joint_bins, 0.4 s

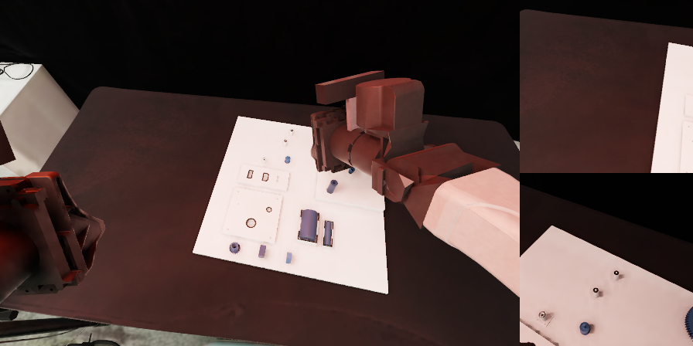R joints 18 114 91 -13 -1 -2, 523 -84 125, 77 26 -59, 33 -94 1, 28. L joints -5 66 71 -42 -7 -6, 320 236 244, 80 5 -60, 6 -100 0, 25. Camera 225 38 528, 53 0 -85, 1 -100 1

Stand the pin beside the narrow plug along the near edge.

131 143 128 137 132 133 96 139 140 128 128 137 136 87
